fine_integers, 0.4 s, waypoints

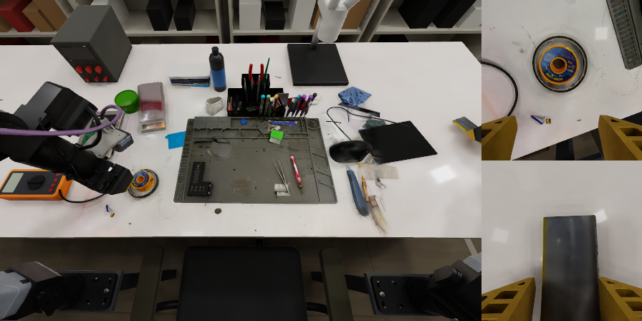R 427 -725 36, 46 23 -86, 35 -93 -6, 47. L 239 303 117, 15 -6 -99, -42 -91 -1, 63. Camera 61 -3 542, 46 2 -89, 1 -100 -1
42663,-72465,3625,-28421,-4913,-7698,4674,23933,30336,11683,30324,-6621,2461,6265

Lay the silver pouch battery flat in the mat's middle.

39863,-56650,10261,-28520,-5293,-8320,3646,23920,30329,11679,30316,-6624,2462,6260
